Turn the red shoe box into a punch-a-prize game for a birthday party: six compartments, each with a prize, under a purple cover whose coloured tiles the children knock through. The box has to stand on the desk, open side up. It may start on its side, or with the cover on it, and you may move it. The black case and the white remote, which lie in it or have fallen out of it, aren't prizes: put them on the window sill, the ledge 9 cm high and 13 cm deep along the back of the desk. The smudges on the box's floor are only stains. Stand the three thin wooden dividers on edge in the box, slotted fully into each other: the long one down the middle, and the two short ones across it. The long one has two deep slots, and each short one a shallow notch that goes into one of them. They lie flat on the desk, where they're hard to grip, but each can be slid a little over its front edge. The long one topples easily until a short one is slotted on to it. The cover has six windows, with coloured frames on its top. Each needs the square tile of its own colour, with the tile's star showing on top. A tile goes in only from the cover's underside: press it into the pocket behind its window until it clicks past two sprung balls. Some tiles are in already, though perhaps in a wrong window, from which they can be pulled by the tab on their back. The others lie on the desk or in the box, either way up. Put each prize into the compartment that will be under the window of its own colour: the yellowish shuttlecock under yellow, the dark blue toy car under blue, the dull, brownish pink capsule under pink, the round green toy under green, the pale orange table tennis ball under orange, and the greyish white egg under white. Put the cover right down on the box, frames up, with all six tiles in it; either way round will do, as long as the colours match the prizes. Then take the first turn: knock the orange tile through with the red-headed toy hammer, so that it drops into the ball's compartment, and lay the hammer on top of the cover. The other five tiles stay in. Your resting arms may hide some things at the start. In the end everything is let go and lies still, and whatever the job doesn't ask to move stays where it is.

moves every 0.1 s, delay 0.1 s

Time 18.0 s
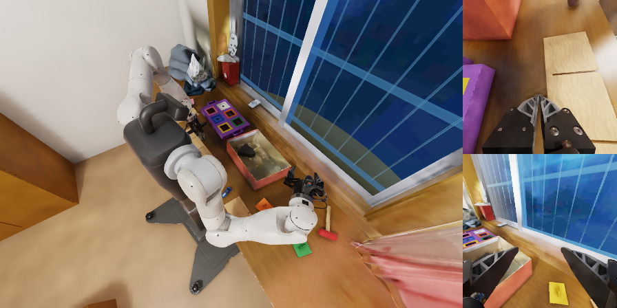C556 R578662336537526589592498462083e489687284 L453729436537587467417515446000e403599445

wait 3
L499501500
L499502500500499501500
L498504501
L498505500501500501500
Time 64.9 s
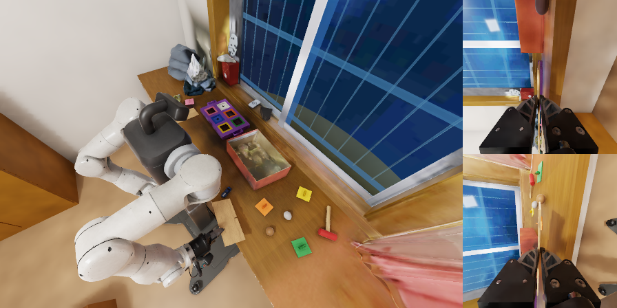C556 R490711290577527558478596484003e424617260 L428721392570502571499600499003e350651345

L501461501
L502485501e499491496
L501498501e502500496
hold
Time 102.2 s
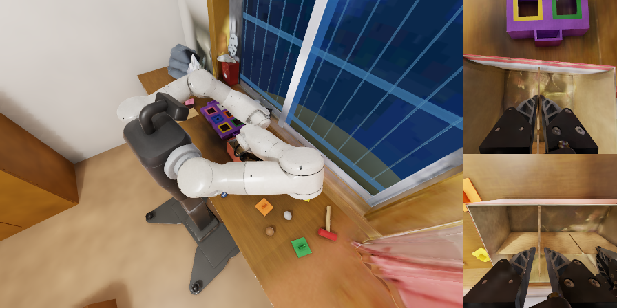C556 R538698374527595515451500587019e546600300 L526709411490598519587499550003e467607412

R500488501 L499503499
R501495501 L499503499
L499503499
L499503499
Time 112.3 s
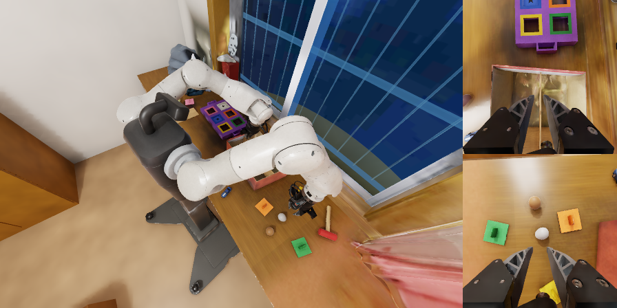C556 R573705307482598489451500587036e536579307 L526694411489598519587500549019e464597411

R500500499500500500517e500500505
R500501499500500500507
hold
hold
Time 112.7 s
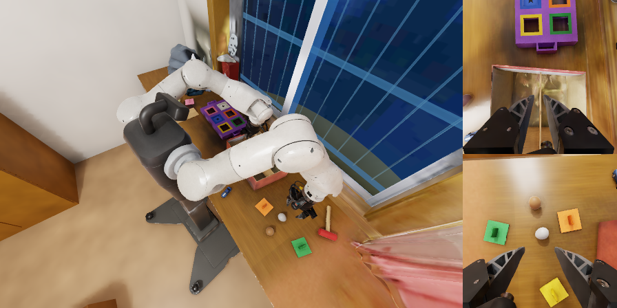C556 R573705307482598490451500587059e536579308 L526694411489598519587500549019e464597411

hold
R501501496498498499500e500500504
R504502487493491497500e499499512
R510502475487482494500e497499522
R515501469482473491500e495499532
R519498468480466491500e492500541
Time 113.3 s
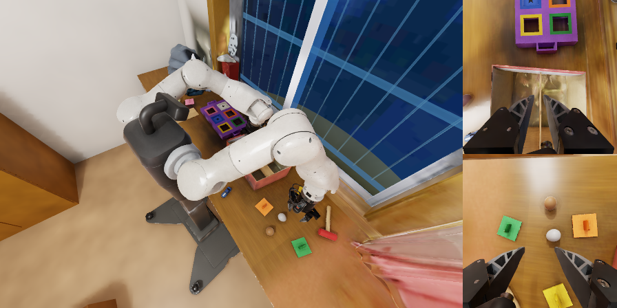C556 R577706300493596475436515575059e535579315 L526694411489598519587500549019e464597411

R520495476480460493500e490503547
R519494487480455495500e486507551
R512497501482452499500e483511554
R501502513485451504500e479515554
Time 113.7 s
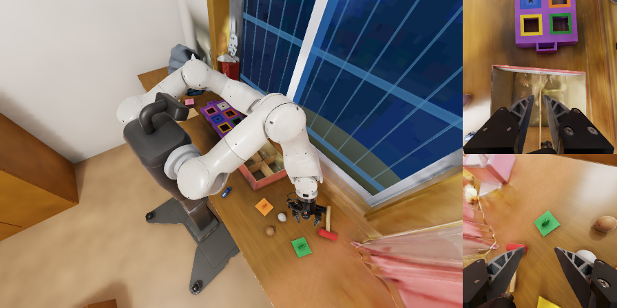C556 R586703294526586456409537518059e530581334 L526694411489598519587500549019e464597411

R488508520488454510500e477519551
R473514522491458514500e475521547
R463517519493463517500e474522541
R456517513494470518500e475521534
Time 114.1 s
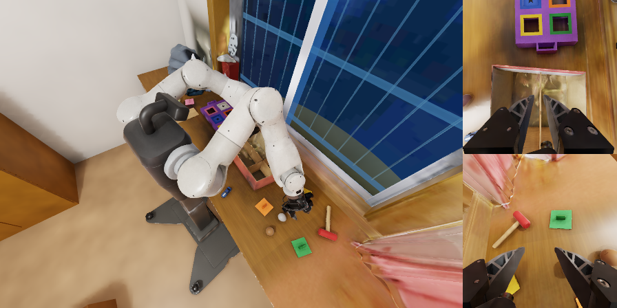C556 R578708304539586468417518447059e520588355 L526694411489598519587500549019e464597411

R458514508495478516500e478518527
R464510503496485513500e483514519
R478506500497491508500e490509511
R492502499499497503500e496504504
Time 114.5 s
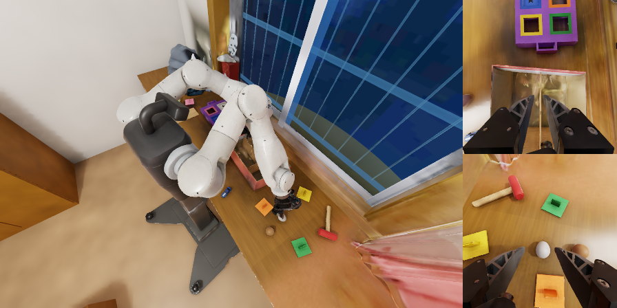C556 R565713307531591472430501428059e513594363 L526694411489598519587500549019e464597411

hold
hold
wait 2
R501506499
R501512498500498500500
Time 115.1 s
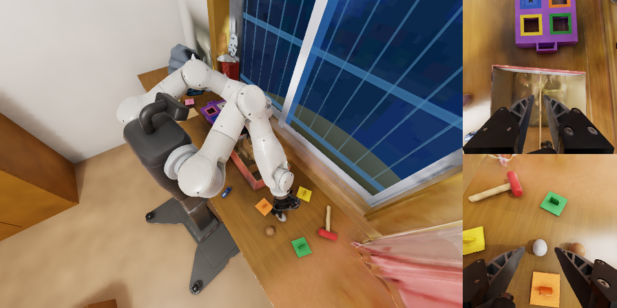C556 R564713307529591472431500427059e512595364 L526694411489598519587500549019e464597411

R502515498
R502515499e516503491
R503515499500498500500e517502489
R502511502
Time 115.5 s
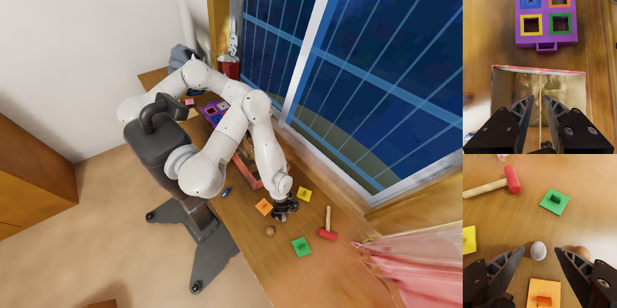C556 R564719305530591473433500426059e517599362 L526694411489598519587500549019e464597411

R501511501
R501513501
R501516501
R501516501
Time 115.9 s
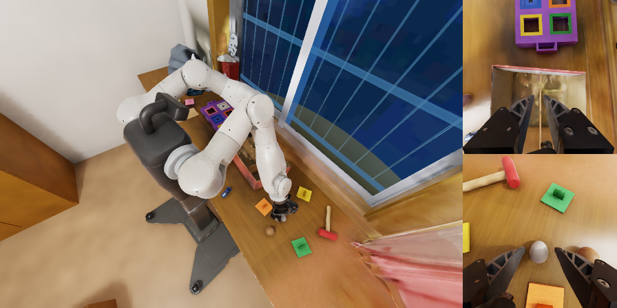C556 R565723305530591473434500425059e520601361 L526694411489598519587500549019e464597411

R501516501
R501511501
R501505502500500500460
R501501502500500499460
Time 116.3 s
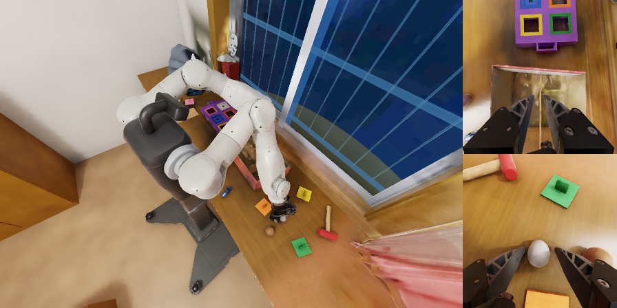C556 R565728305530591473434500425053e522605361 L526694411489598519587500549019e464597411

R501501501500500500460e503497497
R500501501500500500465e503497497
R500501501501500500465
R500501502501500500465
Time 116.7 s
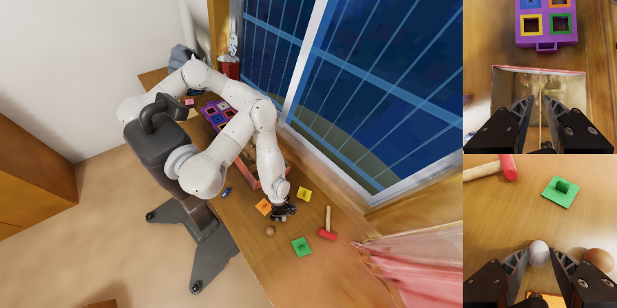C556 R565728305531591473434500425035e522604360 L526694411489598519587500549019e464597411

R500498502
R500495502
R500489501
R500485500
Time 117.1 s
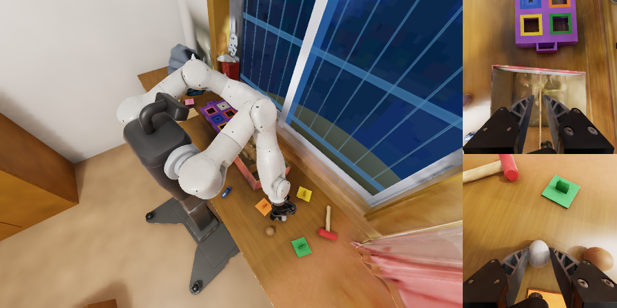C556 R565727305530591473434500425035e522603360 L526694411489598519587500549019e464597411

R501486500
R501487500
R500486500
R500484500
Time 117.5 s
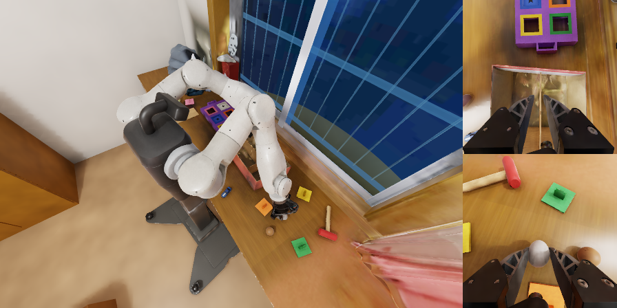C556 R565722305530591473434500425035e520599360 L526694411489598519587500549019e464597411

R501484500
R501484500
R501484501e496482493
R501484501e497481492
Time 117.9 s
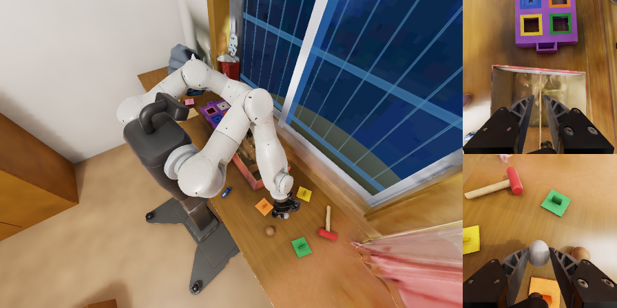C556 R565716305530591473434500425035e517594360 L526694411489598519587500549019e464597411

R500485502
R500490500
R501496500
hold
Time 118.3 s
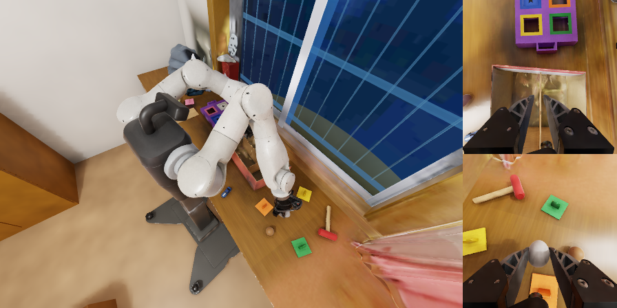C556 R565711305531591473434500425035e516589358 L526694411489598519587500549019e464597411

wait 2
L499500507500498499500e498499503
L494500527499492498500e492498512
L486501555498484497500e483497523
L476502579497475496500e474496532
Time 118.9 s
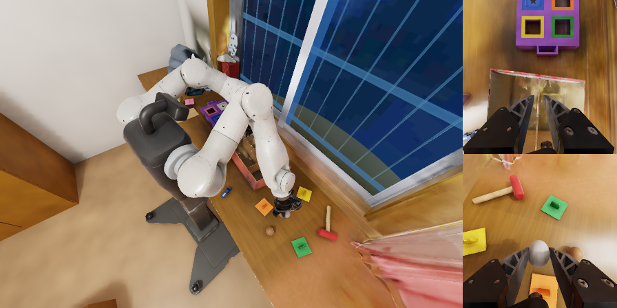C556 R565711305530591473434500425035e516589358 L524694418489598516583500556019e461596415

L464503597496469494500e465496538
L449505609496464491500e455497541
L432508613496459490500e447499541
L415512609497457490500e442502538
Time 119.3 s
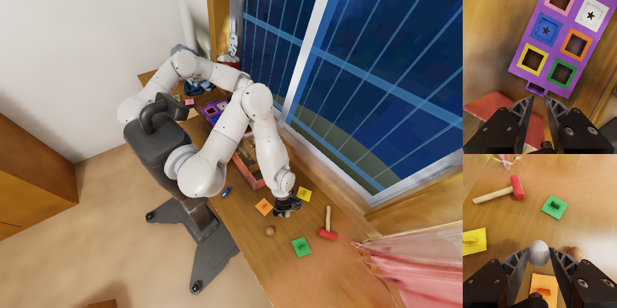C556 R565711305531591473434500425035e516589358 L507697457495600505548498588019e445595430

L402516602498456490500e438505532
L392519588499456491500e438508526
L389522572500458492500e440510519
L394523554501463494500e446511512
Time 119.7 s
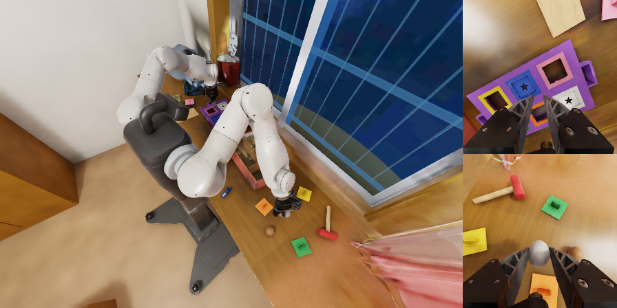C556 R565711305531591473434500425035e516589358 L466704496508600502485499599019e421598442

L406521537501469496500e455511507
L427516522501477497500e466508503
L456510512501486498500e480505501
L485503504500495499500e493502500
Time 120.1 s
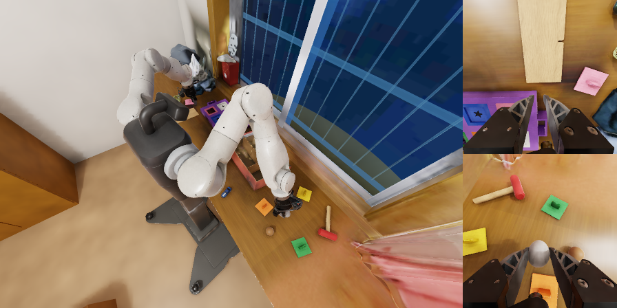C556 R565711305531591473434500425035e516589358 L429713510512599508446500584019e403602446

L498499502
L500499501
hold
hold
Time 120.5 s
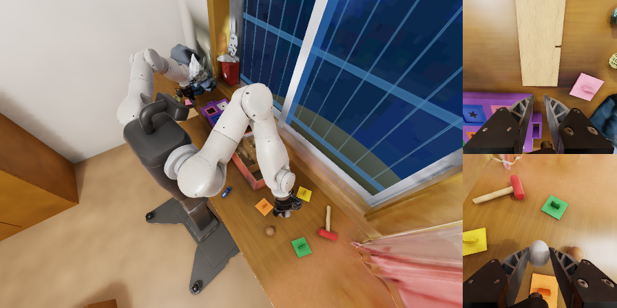C556 R565711305531591473434500425035e516589358 L429712511512599507445500584019e403603446

hold
L504512504500500500540
L508523507500501500540
L506518505500501501530
L504514505501500500511
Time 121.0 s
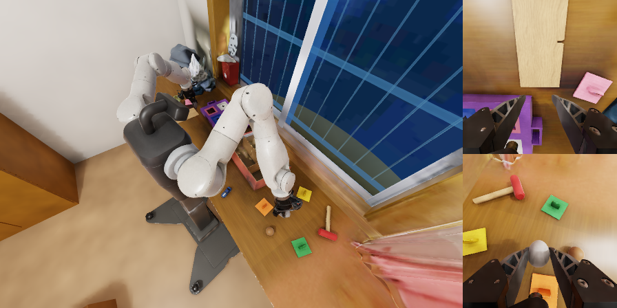C556 R565711305531591473434500425035e516589358 L431719512511599507446500584059e405608447

L505516505
L503518503
L504514503
L504511503
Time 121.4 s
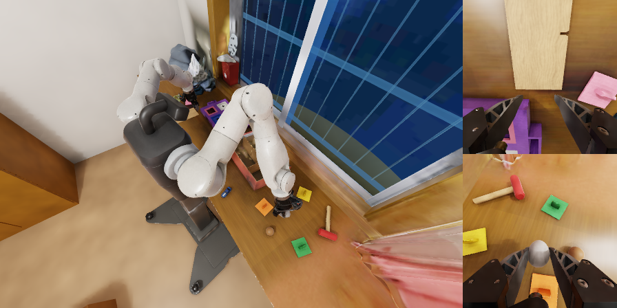C556 R565711305531591473434500425035e516589358 L432724513512599508446500584061e408613448

L503509502
L503507502
L502504501
L502504501
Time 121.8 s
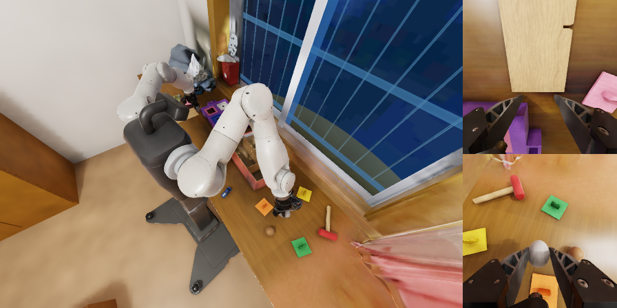C556 R565711305531591473434500425035e516589358 L432728514512599508446500584061e409617448

L502505501
L501507500
L502504501
L502502500
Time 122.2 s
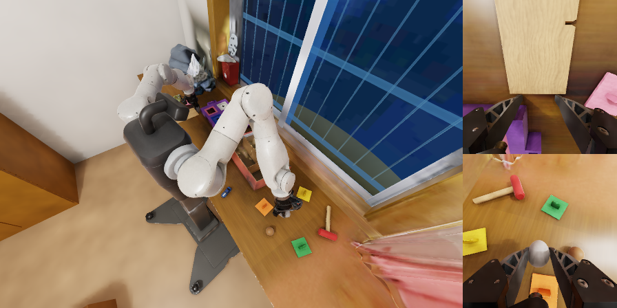C556 R565711305531591473434500425035e516589358 L433730514512599508446500584061e410619448

L501502499
L501502498
L501502498
L501502498
L501502498
L501502498
L501502498
L501502498
L500502498
L500502498
L500502498
L500502498
L498501497
L496499495
L492499493
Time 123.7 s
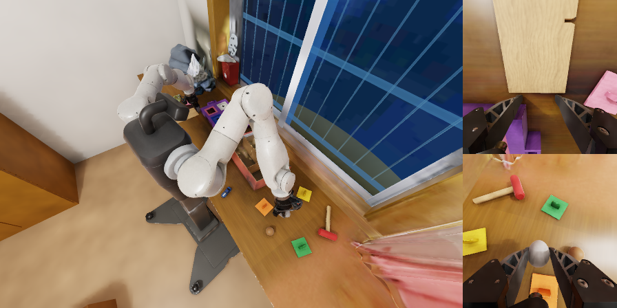C556 R565711305531591473434500425035e516589358 L433730514512599508446500584061e409618448

L489500493
L485500491
L482500489
L480500488
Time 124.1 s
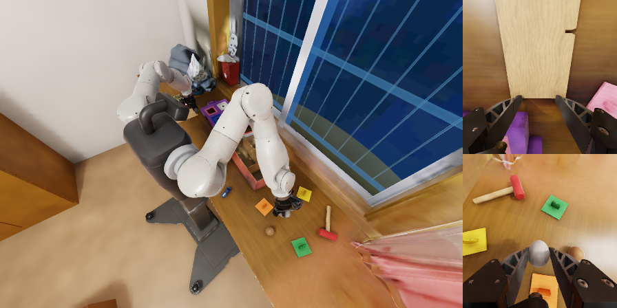C556 R565711305531591473434500425035e516589358 L428730511512599508446500584061e406615448

L481500487
L481500487
L481500487499501501500
L481500487
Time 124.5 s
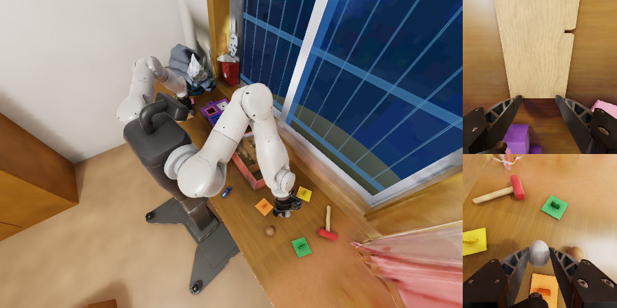C556 R565711305531591473434500425035e516589358 L419730505512599508446500584061e398610447

L481500488
L481500488
L480500488
L480500487
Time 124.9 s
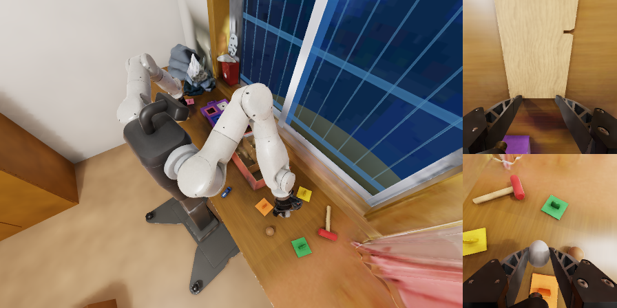C556 R565711305531591473434500425035e516589358 L412730500511599507447500585061e393607446

L481500487
L482500487
L481500488
L488491493
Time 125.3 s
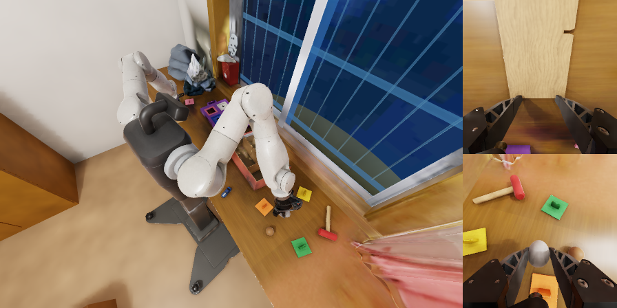C556 R565711305531591473434500425035e516589358 L405730496511599507447500585061e388604444

L496483497
L495464497
L487451492
L480448488
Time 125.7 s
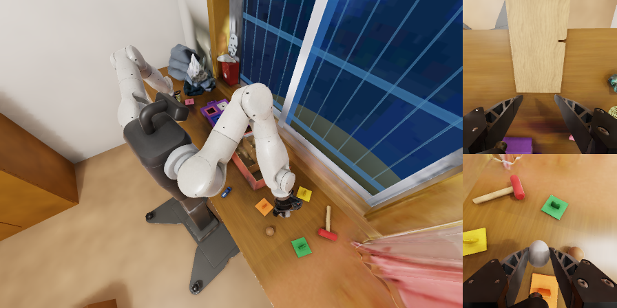C556 R565711305531591473434500425035e516589358 L400717493511599507447500585061e384594439

L473451483
L482472488
L495491496
hold
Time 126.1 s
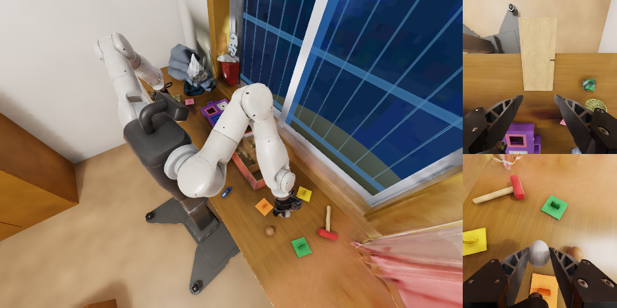C556 R565711305531591473434500425035e516589358 L394705489511599507447500585061e382583432

hold
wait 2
L500500501e502499500
L500500503503501502500e510495501
L500500504506501506500e522490502
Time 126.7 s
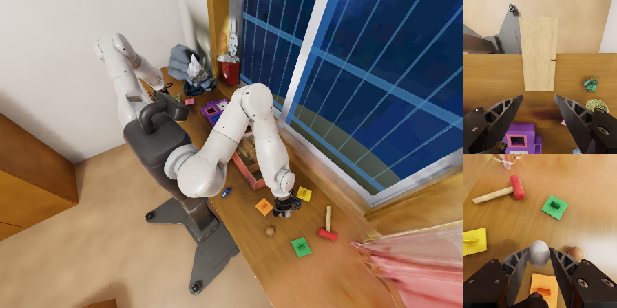C556 R565711305531591473434500425035e516589358 L394705490511599509447498585061e385581432

L501501502507501509500e534488502
L501504501508501512500e545489503
L499506499510501514500e556492503
L497507496512501516500e565497501
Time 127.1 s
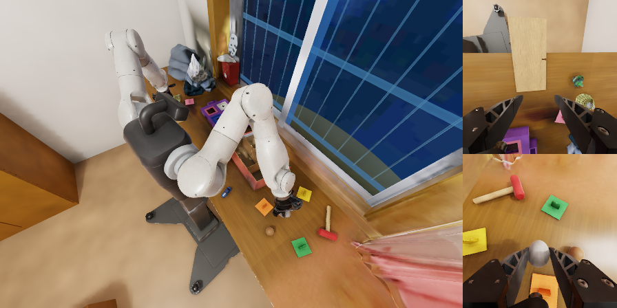C556 R565711305531591473434500425035e516589358 L394705492495597524450477583061e402578433

L492507492513501519500e571504498
L488505488514501521500e575513494
L485501485515502522500e576522489
L480495481516502523500e574530484
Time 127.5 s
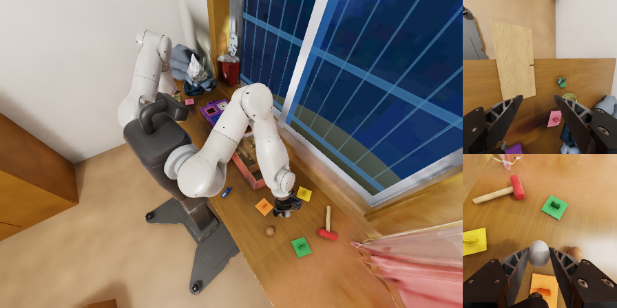C556 R565711305531591473434500425035e516589358 L391705491472586543459449576061e427581431

L478487480517503524500e569537479
L478479479517505524500e562540474
L481472479517506522500e553541471
L485467480516507521500e543540469
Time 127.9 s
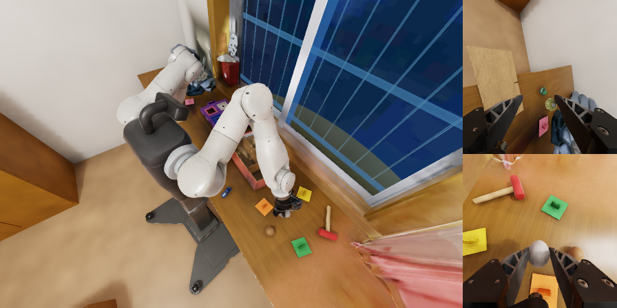C556 R565711305531591473434500425035e516589358 L382696484450554568488418557061e456596420

L490465482515507518500e534536470
L494468485512506515500e525529473
L497475488509505511500e517522479
L500485493505504506500e509513488
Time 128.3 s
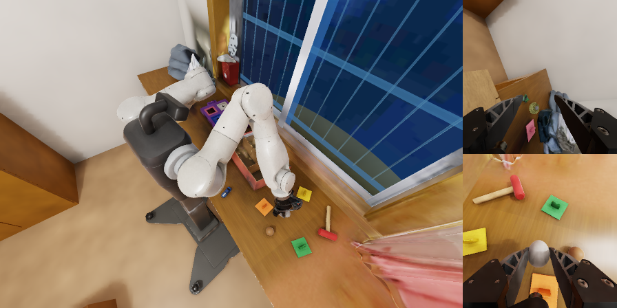C556 R565711305531591473434500425035e516589358 L380683479447530579510409541061e467607411

L499495496502501503500e503505495
hold
hold
hold
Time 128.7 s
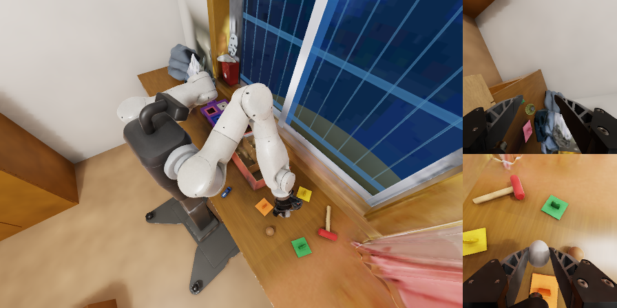C556 R565711305531591473434500425035e516589358 L379680478448525581514409538061e469611408

hold
L504509500501502498500e500507502
L513530496504504494500e500524506
L516554484508503489500e498545510
L510566467512500487500e494559509
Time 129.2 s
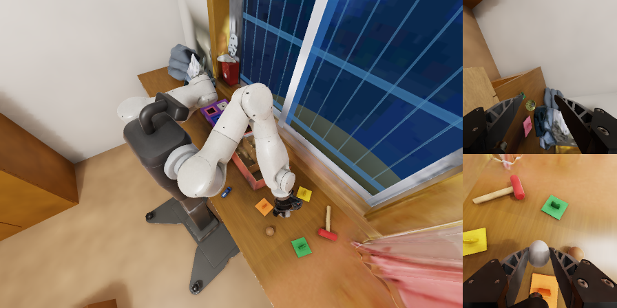C556 R565711305531591473434500425035e516589358 L383688477452523584510406532061e469617410

L496561450514495488500e490563506
L485546444512492491500e488554502
L485526458508493495500e490535500
L492510482503497498500e495515500
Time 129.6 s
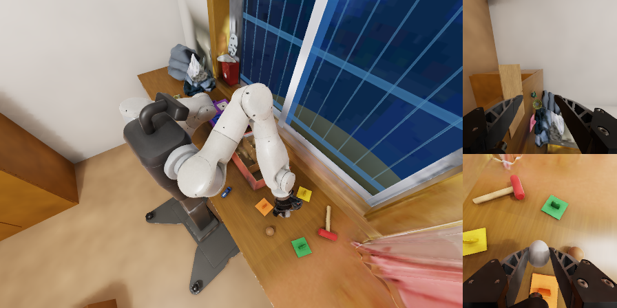C556 R565711305531591473434500425035e516589358 L381708458449515585494401514061e466638412

L498503497
hold
hold
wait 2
L499512503500500500474
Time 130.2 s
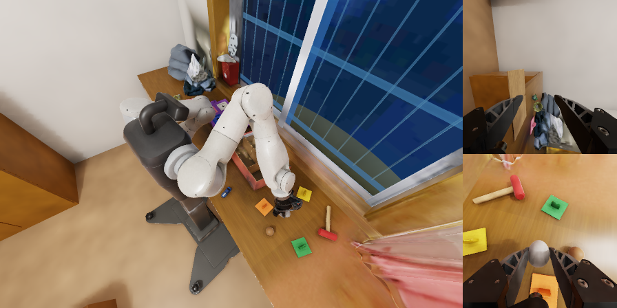C556 R565711305531591473434500425035e516589358 L379710456448514584493401512061e464643412

L498523505500500500474
L498532506500500499485
L498535507e484524507
L499526505e486517507
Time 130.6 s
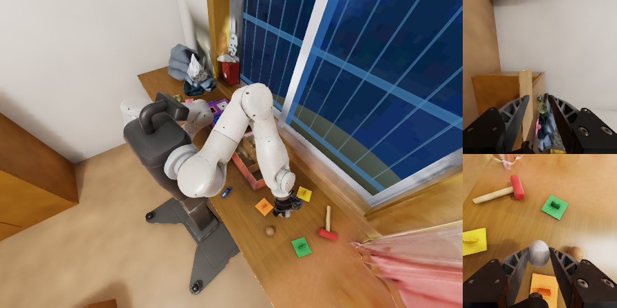C556 R565711305531591473434500425035e516589358 L378719457448514584493401512037e461649413

L494522510
L490524517
L487515523
L488505523
